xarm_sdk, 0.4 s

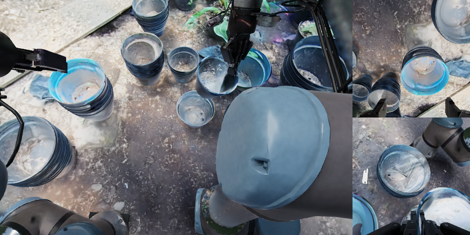R 429 -219 271, -52 13 -84, -44 81 39, 6. L 376 246 442, 44 -6 -90, 16 99 1, 87. Camera 79 -12 789, 38 -3 -92, -12 -99 -2
right.set_servo_cartesian([429.0, -218.7, 271.3, 155.0, -21.7, -141.9])
right.set_gripper_position(61)
left.set_servo_cartesian([376.2, 246.3, 442.0, 179.3, 26.4, 170.2])
left.set_gripper_position(845)

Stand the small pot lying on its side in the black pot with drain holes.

right.set_servo_cartesian([438.7, -157.9, 246.7, 156.6, -26.9, -136.0])
right.set_gripper_position(0)
